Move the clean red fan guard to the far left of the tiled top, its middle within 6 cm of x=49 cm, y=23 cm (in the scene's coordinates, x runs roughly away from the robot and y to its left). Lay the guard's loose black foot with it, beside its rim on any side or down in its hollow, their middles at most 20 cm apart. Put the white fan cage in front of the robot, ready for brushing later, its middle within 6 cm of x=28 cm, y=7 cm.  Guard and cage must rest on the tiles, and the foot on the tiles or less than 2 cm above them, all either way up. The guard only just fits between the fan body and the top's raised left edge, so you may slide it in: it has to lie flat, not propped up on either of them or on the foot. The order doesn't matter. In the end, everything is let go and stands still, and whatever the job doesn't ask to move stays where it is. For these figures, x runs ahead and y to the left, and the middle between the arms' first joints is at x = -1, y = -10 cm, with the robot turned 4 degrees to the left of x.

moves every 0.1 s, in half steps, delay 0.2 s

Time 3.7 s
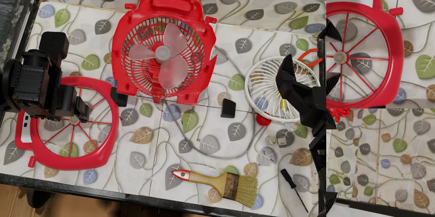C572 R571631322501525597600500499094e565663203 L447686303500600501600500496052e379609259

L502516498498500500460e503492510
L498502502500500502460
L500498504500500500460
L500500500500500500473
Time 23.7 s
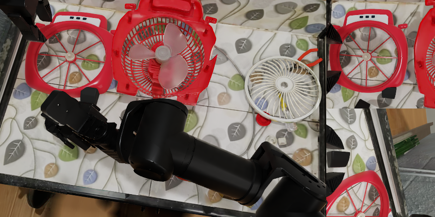C572 R440680303430559540550501587030e558646250 L433659347500600500490500400046e393576275

R569490484493508495500
R569492484493508495500e545502485
R569490486494510497500e544500483
R571492486493510495500
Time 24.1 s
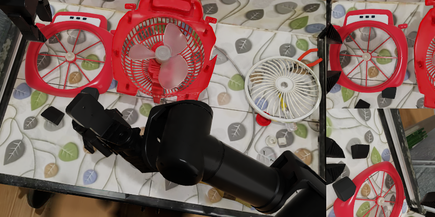C572 R455679300436565541556503583009e567648246 L433659347500600500490500400046e393576275

R571492486493510495500
R569492486493510495500
R571494486493510495500
R569492486493510495500e547488486
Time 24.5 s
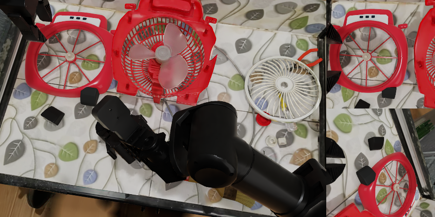C572 R469678297441569542561504579009e575648242 L433659347500600500490500400046e393576275

R571494486493510495500e553482492
R573492489495510495500
R571492488493510495500
R571494486493510493500
